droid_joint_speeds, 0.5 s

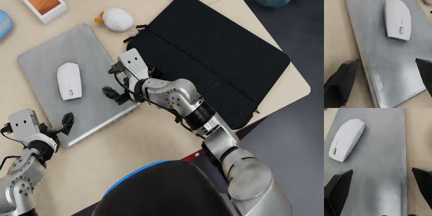R joints -41 -18 7 5 55 58 -20, 397 -57 51, 72 37 -58, 22 -92 -32, 80. L joints -32 34 -5 -1 -62 57 10, 374 121 54, 71 -40 -58, -24 -91 33, 79. Camera 50 1 695, 33 -18 -93, -48 -88 0

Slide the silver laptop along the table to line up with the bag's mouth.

[0.02, 0.06, 0.09, 0.12, -0.10, -0.15, 0.06, 0.00, 0.00, -0.10, -0.10, 0.09, 0.11, -0.13, -0.02, 0.00]
